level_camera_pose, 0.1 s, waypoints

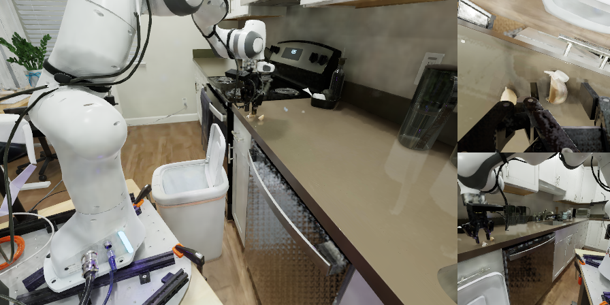R 99 323 959, -1 100 -3, -53 2 84, 48. Camera 352, 0 49 87, 100 0 0
R525581490499600497447502584048

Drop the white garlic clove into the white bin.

R526584491500600500446500584048
